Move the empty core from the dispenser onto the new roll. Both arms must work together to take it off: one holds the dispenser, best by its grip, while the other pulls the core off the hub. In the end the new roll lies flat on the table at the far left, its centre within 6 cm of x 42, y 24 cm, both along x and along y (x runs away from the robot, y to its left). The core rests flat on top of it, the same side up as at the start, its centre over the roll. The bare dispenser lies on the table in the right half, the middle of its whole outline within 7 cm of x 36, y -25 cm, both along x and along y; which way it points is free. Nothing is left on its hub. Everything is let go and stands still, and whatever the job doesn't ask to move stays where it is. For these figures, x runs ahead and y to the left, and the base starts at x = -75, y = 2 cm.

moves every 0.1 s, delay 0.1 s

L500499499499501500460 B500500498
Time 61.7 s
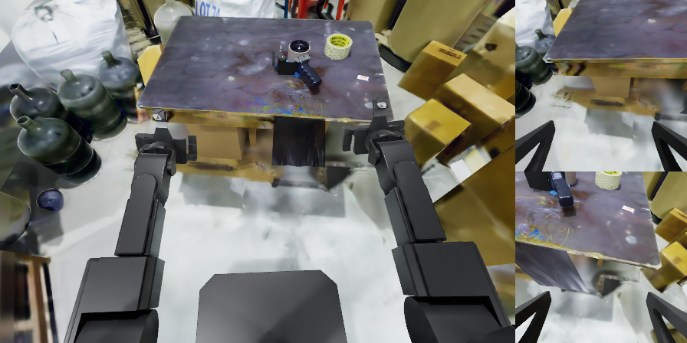C561 R569627352506553584599486502099e577604234 L434629347490553584599514503099e430604229

R502497501 L502495500499503500460
R502497500 L501492497497507501460
R502497500 L499487496495510502481
R502498500 L496481495494513503500
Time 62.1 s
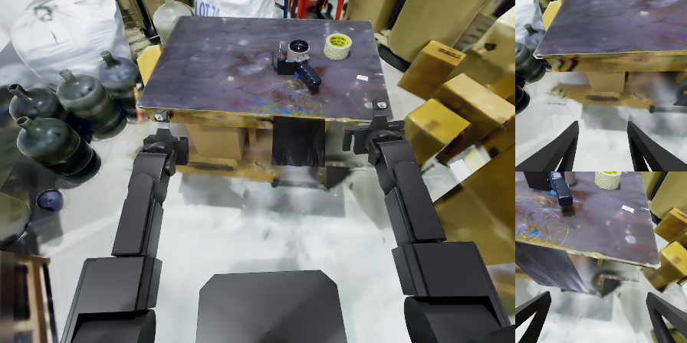C561 R569627352506553584599486502099e577604234 L436630346495557582599513498049e429604229

R502498500 L500479494493515502500
L501478494493515503500
L501476497494516503500
L502475498494516503500
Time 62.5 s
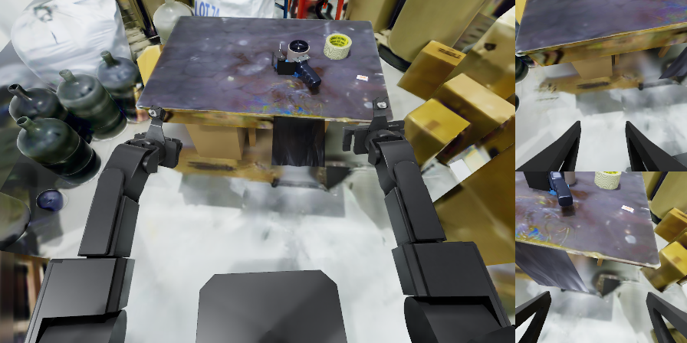C561 R569627352506554584599486502099e577604234 L436627340508569572597511478045e419601229

L500477496493516503500
L502479495493516503500
L500480496493515504500
L502480496493516502500
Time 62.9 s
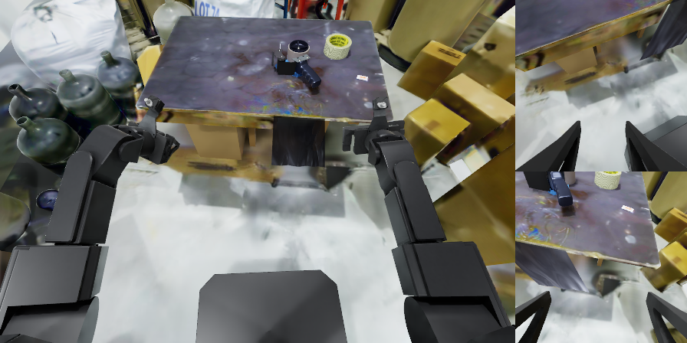C561 R569627352506554584599486502099e577604234 L437621337524579556588506453045e408594235

L500481496493516503500
L498486496493513503500
L498490496493511503500
L498494498495508502500
